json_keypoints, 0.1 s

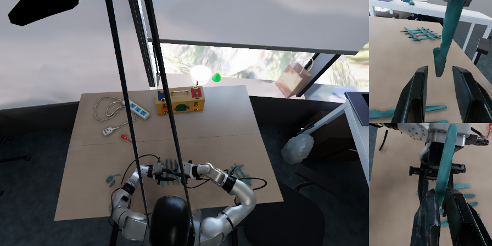R 233 23 158, -1 86 -51, 100 1 -1, 9. L 230 30 89, -4 -100 -7, -99 3 15, 26. Camera 42 -28 1021, 47 3 -88, 9 -100 1
{"right": {"points": [234.2, -80.6, 218.5, 217.9, 22.6, 157.7, 247.1, 22.9, 157.4]}, "left": {"points": [234.2, 149.6, 96.7, 207.0, 30.6, 92.1, 252.7, 29.4, 85.1]}}

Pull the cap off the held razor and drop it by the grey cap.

{"right": {"points": [234.0, -80.5, 218.4, 222.3, 22.8, 157.6, 242.3, 23.0, 157.3]}, "left": {"points": [232.8, 138.3, 95.1, 204.3, 19.5, 89.4, 251.3, 18.1, 82.1]}}
